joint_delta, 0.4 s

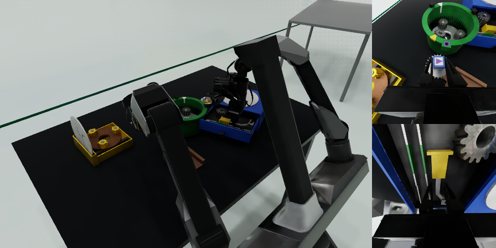R joints 43 104 -90 55 -20 18, 305 -134 68, 2 -1 -100, 37 -93 2, 22. L joints -17 99 -70 -8 -32 34, 449 126 116, 42 -72 -55, -86 -51 1, 24. Camera -218 593 694, 61 -53 -59, -66 -75 0

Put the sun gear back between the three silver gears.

R500500500500500500501 L502495503486494500476
